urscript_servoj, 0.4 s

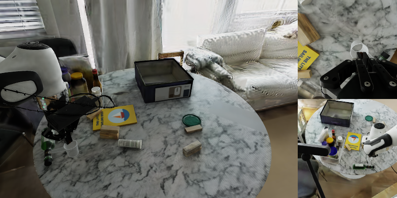R joints 32 1 -35 -153 4 154 -98, 420 -22 76, 0 0 -100, -100 -2 0, 11. Camera 224 -512 566, 67 47 -57, 58 -82 1
servoj([0.5549, 0.0110, -0.6041, -2.6673, 0.0681, 2.6907, -1.7182])
rq_move(224)

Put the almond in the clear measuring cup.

servoj([0.5629, 0.0110, -0.6158, -2.6687, 0.0681, 2.6917, -1.7182])
rq_move(255)
